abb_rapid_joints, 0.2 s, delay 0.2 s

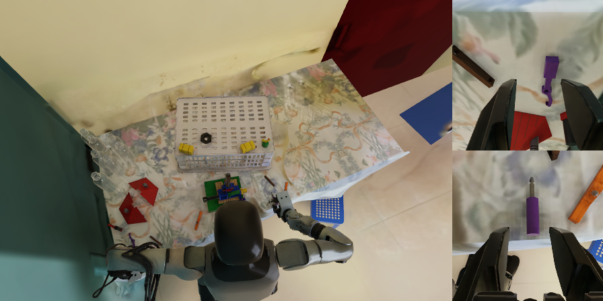R joints -16 -67 49 -13 70 11 -17, 222 -198 31, 58 18 -80, 25 -97 -3, 32. L joints 5 108 -68 4 63 3 20, 63 394 52, 21 2 -98, -30 95 -5, 37. Camera -43 47 1163, 43 -3 -90, -6 -100 0
T_ROB_R: MoveAbsJ [-16.3,-67.0,48.7,-13.4,69.7,11.4,-17.2], vmax, fine, tool0;
T_ROB_R: g_MoveTo 32.2;
T_ROB_L: MoveAbsJ [5.5,108.5,-67.7,3.8,63.1,2.8,20.2], vmax, fine, tool0;
T_ROB_L: g_MoveTo 37.3;

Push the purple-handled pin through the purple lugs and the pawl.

T_ROB_R: MoveAbsJ [-19.3,-62.0,49.7,-7.0,67.1,13.9,-16.2], vmax, fine, tool0;
T_ROB_R: g_MoveTo 31.9;
T_ROB_L: MoveAbsJ [6.0,109.5,-68.3,5.2,62.5,4.0,20.2], vmax, fine, tool0;
T_ROB_L: g_MoveTo 37.6;
